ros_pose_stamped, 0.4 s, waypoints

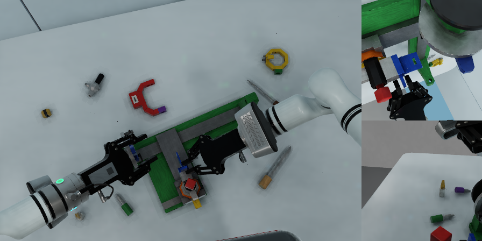R 269 -13 113, -13 86 -49, 99 14 -1, 14. L 305 69 213, 32 -89 -33, 90 19 39, 40. Camera 112 49 1063, 26 -7 -96, -26 -97 0
right_pose: {position: {x: 0.2688, y: -0.0134, z: 0.1134}, orientation: {x: -0.569, y: -0.648, z: -0.327, w: 0.385}}
right_gripper: {position: 0.0141}
left_pose: {position: {x: 0.3053, y: 0.0687, z: 0.2134}, orientation: {x: 0.597, y: 0.554, z: -0.225, w: 0.534}}
left_gripper: {position: 0.0401}

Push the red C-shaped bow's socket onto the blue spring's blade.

right_pose: {position: {x: 0.2732, y: -0.0467, z: 0.1354}, orientation: {x: -0.566, y: -0.647, z: -0.330, w: 0.390}}
right_gripper: {position: 0.0137}
left_pose: {position: {x: 0.3113, y: 0.0696, z: 0.2309}, orientation: {x: 0.705, y: 0.505, z: -0.153, w: 0.474}}
left_gripper: {position: 0.0415}
